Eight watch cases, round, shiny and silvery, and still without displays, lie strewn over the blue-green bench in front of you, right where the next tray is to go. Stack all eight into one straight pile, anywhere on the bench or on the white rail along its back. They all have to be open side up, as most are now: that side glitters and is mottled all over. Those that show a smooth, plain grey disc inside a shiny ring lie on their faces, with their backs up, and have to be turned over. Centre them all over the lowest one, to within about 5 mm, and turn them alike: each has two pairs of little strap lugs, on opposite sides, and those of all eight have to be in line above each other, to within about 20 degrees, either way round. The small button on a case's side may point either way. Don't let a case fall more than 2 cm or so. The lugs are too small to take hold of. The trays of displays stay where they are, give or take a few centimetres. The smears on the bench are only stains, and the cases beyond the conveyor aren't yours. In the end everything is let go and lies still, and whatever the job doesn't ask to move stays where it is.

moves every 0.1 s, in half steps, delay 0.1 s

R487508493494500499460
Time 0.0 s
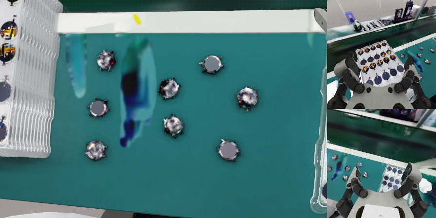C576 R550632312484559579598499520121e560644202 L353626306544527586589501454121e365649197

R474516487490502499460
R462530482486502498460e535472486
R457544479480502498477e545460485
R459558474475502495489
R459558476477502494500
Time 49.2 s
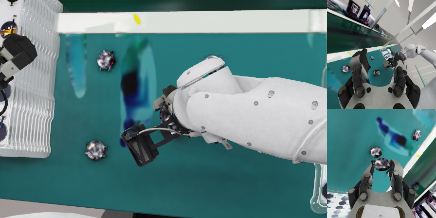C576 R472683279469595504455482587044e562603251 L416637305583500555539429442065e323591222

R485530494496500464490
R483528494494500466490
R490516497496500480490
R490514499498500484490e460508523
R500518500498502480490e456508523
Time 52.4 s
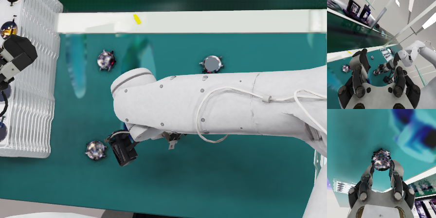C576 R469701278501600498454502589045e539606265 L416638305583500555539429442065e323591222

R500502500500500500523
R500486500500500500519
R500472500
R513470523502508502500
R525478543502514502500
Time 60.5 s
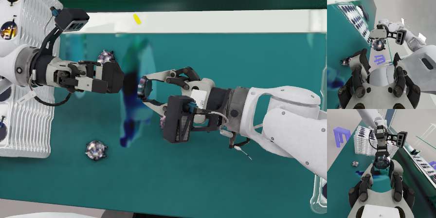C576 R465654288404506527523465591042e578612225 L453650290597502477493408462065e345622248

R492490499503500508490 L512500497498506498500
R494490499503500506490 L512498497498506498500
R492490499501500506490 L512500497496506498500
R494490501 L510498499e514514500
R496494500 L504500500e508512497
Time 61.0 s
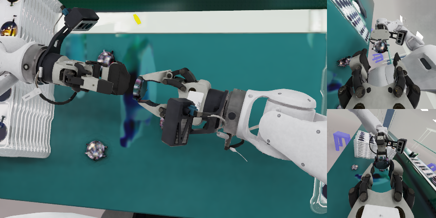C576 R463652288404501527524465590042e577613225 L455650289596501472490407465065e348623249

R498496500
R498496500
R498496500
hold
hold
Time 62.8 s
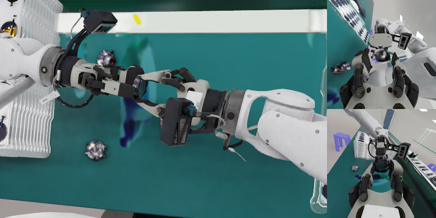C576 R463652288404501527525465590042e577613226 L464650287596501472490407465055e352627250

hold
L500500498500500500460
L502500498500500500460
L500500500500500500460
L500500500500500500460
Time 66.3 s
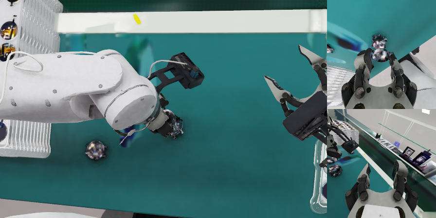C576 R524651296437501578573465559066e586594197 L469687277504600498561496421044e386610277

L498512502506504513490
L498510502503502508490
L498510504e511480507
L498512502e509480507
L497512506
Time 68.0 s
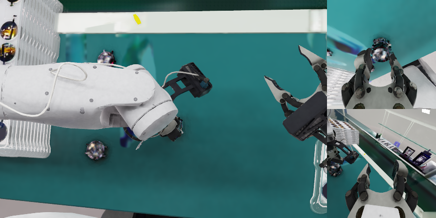C576 R524651296437501578573465559066e586594197 L469698277499600500561500420044e393609278

hold
hold
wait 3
L500502502500500500522
L500502500500500500522
L498484498500500500518e497480508
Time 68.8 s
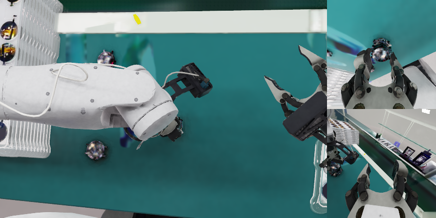C576 R524651296437501578573465559066e586594197 L469698277499600499561500420063e392608278

L496468498500502500500e493468511
L469472495502508500500
L442486486500514500500
L428500482500516500500
L430504484500514500500
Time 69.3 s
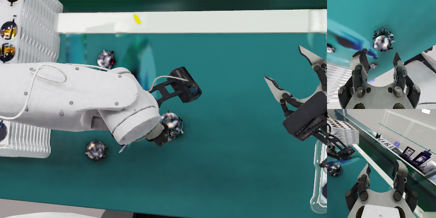C576 R524651296437501578573465559066e586594197 L458695274500600500552500415064e383604278

L429508480500514500500
L432510482500514500500
L430512482500516500500
L430512482500516502500
L430514482500514502500
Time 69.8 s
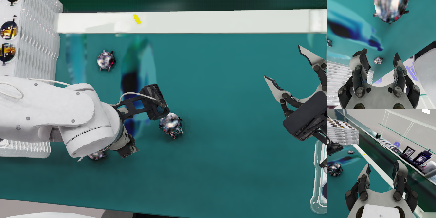C576 R524651296437501578573465559066e586594197 L442697269499600500541500409064e369601276

L432516482500514500500
L432516482500514500500e443498472
L440514483498512500500e449502472
L458512485498506502500
L467512490500506500500
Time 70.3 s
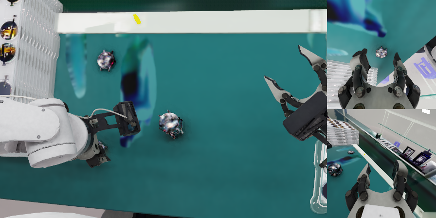C576 R524651296437501578573465559066e586594197 L426701265500600501529501404064e357599270

L471514489500508500500
L471512491
L479508494500504500500
L483508496
L485506496500504500500
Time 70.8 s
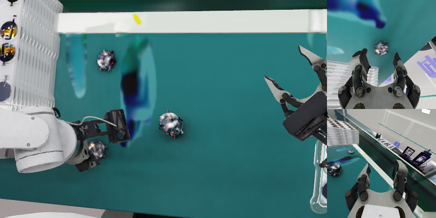C576 R524651296437501578573465559066e586594197 L421704263500600501525501403064e354599268

L492502497
L496506498
L500510502
L500514500
L500512500
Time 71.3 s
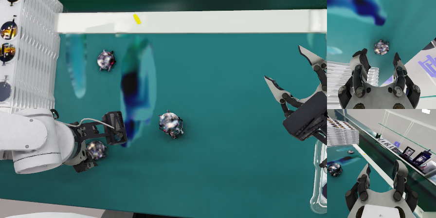C576 R524651296437501578573465559066e586593197 L420706263500600501524501403064e353600268

L500506498
hold
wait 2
L500514500
L500528502
L498532500
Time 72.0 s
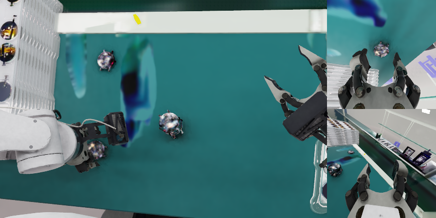C576 R524651296437501578573465559066e586593197 L420709264500600501524501403064e354601268

L498528498
L498516498
L500508500
L502504500500500500490
L500502500500500500490
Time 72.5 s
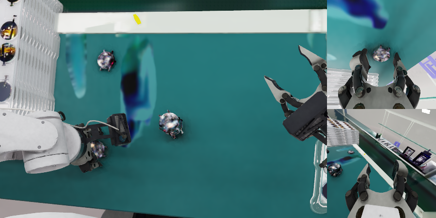C576 R524651296437501578573465559066e586593197 L420713263499600501524501403059e355603268

L500500500500500500493
hold
hold
hold
hold
L500500502500500500460
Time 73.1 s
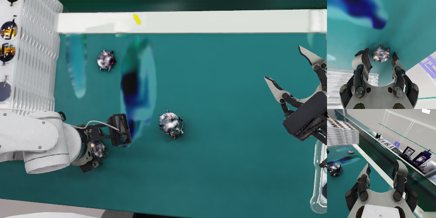C576 R524651296437501578573465559066e586593197 L420713263499600501524501403055e355603268

L500500502500500500460
L500500500498500500460
L500500500498500500460
L504486502500502500460
L506472501500506500490
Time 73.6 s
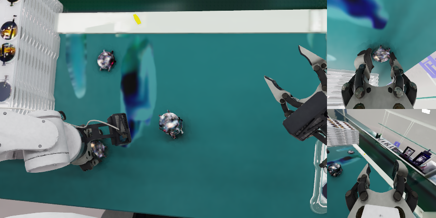C576 R524651296437501578573465559066e586593197 L420712263499600500524500403044e356603269

L527460507500518500490
L542456513500526500490
L558458518502530498490e532492521
L559462520502530498490e534496520
L561464519500528498490
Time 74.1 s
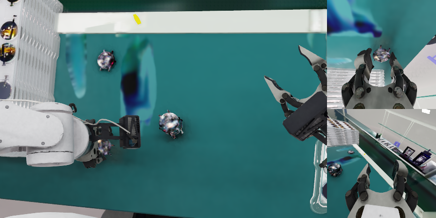C576 R524651296437501578573465559066e586593197 L430703265499600500501500400044e362599273

L559464520500528500490
L561466521502530500490
L563468521502530500490
L563468521502528500490
L561470521502528498490e548494515
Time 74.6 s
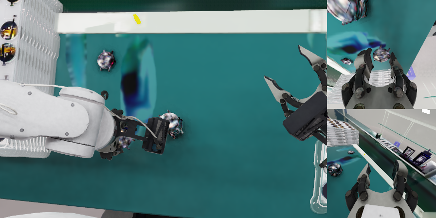C576 R524651296437501578573465559066e586593197 L446694270499600500472500404044e376596279

L561470521500530498490e548494513
L563470521500530500490
L563472521502528500490
L556476518502524500490
L538482512500516500490
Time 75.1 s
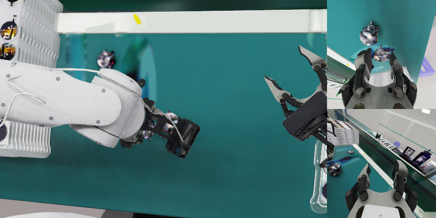C576 R524651296437501578573465559066e586593197 L460688274499600500449500414044e387594281

L531488511500514500490
L529492511502514500490
L529492509502512498490
L523492507500510498490
L519494508500508500490
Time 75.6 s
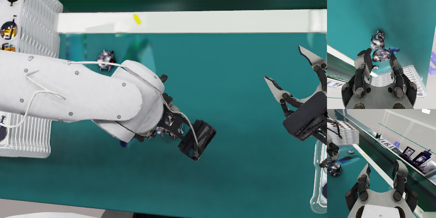C576 R524651296437501578573465559066e586593197 L466686276500600501440500420044e394593282

L517496506
L510502503
L502508502
L500512500
L500512500
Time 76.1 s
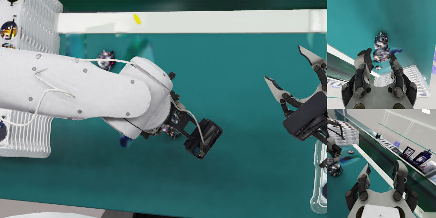C576 R524651296437501578573465559066e586593197 L468687277500600501439501421044e396593282

L500508500
hold
hold
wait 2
L500518500
L498536502
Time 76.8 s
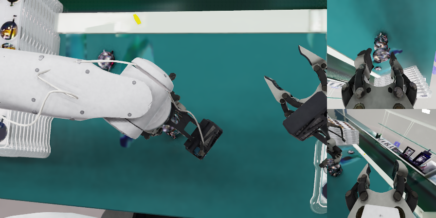C576 R524651296437501578573465559066e586593197 L468689277500600501439501421044e396595281

L498536500
L498528498
L500516498
L500508498
hold
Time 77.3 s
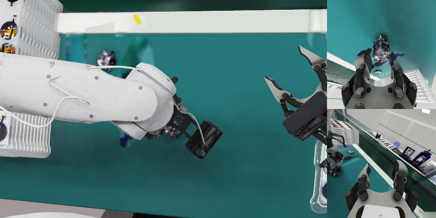C576 R524651296437501578573465559066e586593197 L468695277500600501439500421044e397598281

hold
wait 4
L500500500500502500522
L500502500500502500522
L498486502500496500519
L496470504500492500500
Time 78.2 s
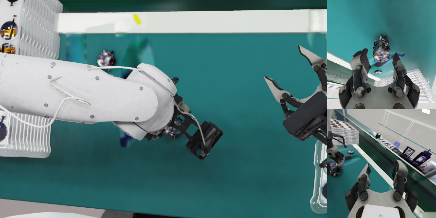C576 R524651296437501578573465559066e586593197 L468695276499600501439500420064e396598281

L488472517500478500500
L477484527500466500500e466504500
L469494530500462500500e462508498
L471500525500462498500
L471502525500462500500
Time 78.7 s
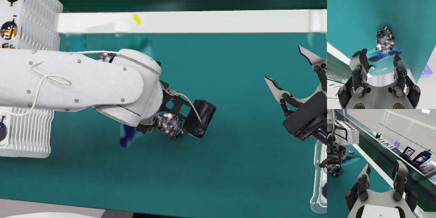C576 R524651296437501578573465559066e586593197 L462691283500600501468501405065e389598281

L471504525498462500500
L471504527498462500500
L469504530500460500500
L471506529500460500500
L471506527500462500500
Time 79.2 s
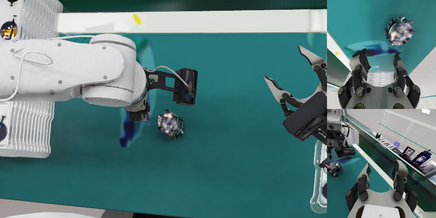C576 R524651296437501578573465559066e586593197 L456693290499600501500501400065e383599280

L469506528500462500500
L469506528498462500500
L471508529498460500500
L471508529500460498500
L471508527500462498500e479498496
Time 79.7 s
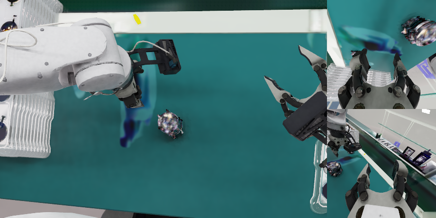C576 R524651296437501578573465559066e586593197 L448695298500600500538500408065e378601278

L471508527500462500500e483498496
L469508530500462502500
L471508529500462500500
L471508529500462498500
L471508527500460498500
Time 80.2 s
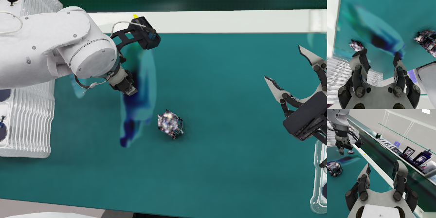C576 R524651296437501578573465559066e586593197 L441697305499600500568501427065e374603277

L471510527500460500500
L473510527498462500500
L473510529498462498500
L471510529500460498500
L471510527500460500500
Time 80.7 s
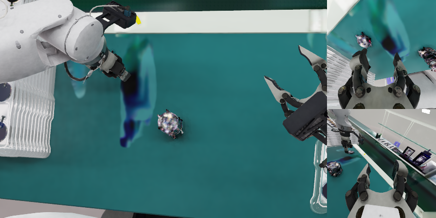C576 R524651296437501578573465559066e586593197 L435699312499600500588501453065e371606275

L473512527500462500500
L473512529500462498500
L473512525500464498500
L482506516500476500500
L487508511500482500500
